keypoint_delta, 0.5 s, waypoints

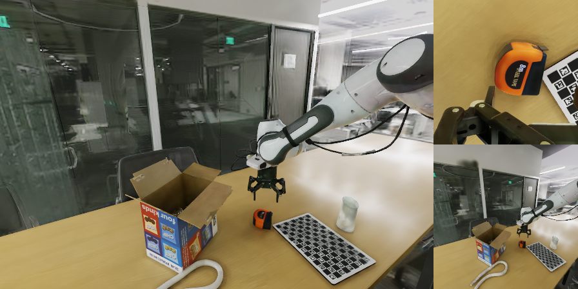R 193 496 776, 0 100 0, 98 0 -20, 88. Camera 608, -1 30 95, 100 3 0

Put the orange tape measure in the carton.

R524570490454466528432518507
